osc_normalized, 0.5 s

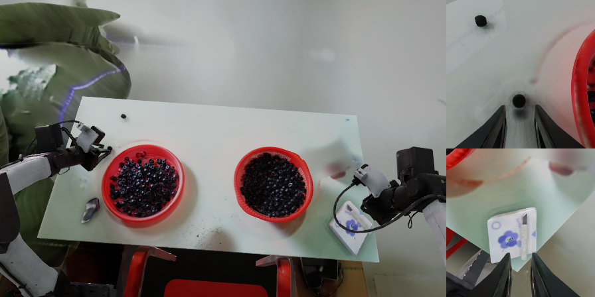R 276 -390 157, 13 10 -99, 63 -77 0, 22. L 445 407 28, 57 -40 -72, -56 -83 2, 31. Camera 58 -12 909, 43 2 -90, 7 -100 1

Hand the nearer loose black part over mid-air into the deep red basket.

[0.000, 0.000, 0.000, 0.000, 0.000, 0.000, 0.56, 0.028, -0.004, -0.082, 0.001, -0.002, 0.000, 0.36]
